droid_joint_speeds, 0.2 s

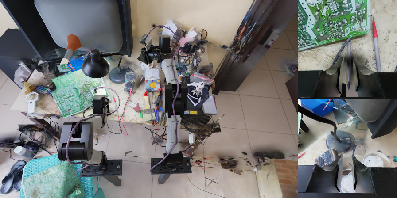R joints 3 127 117 -20 -53 -28, 575 -30 216, 49 82 -30, 87 -50 5, 18. L joints -1 82 26 16 -7 -6, 335 192 22, 76 10 -64, 14 -99 0, 20. Camera -181 -40 948, 53 -4 -85, -4 -100 2

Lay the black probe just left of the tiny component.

[0.00, 0.00, 0.00, 0.00, 0.00, 0.00, 0.79, 0.00, 0.00, 0.00, 0.00, 0.00, 0.00, 0.80]
